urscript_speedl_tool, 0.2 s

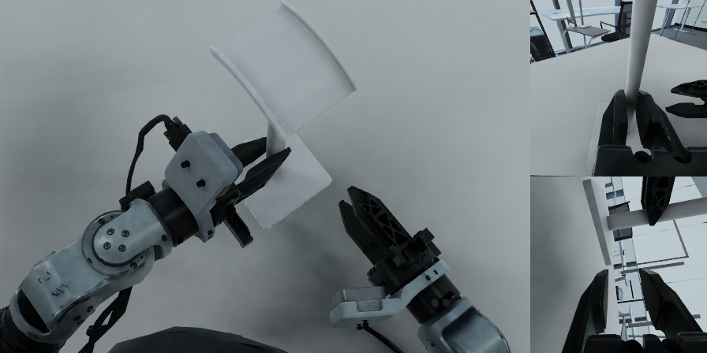R 88 587 143, -59 5 80, 14 -98 17, 30. L 10 541 183, 79 20 59, 60 -1 -80, 10. Camera 691, 0 96 28, 100 0 0

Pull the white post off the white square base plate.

speedl(in_tool([0.016, -0.001, 0.013, 0.05, 0.09, -0.18]), a=5) # right
rq_move(161) # right
speedl(in_tool([0.016, -0.014, 0.013, 0.06, 0.00, 0.00]), a=5) # left
rq_move(255) # left
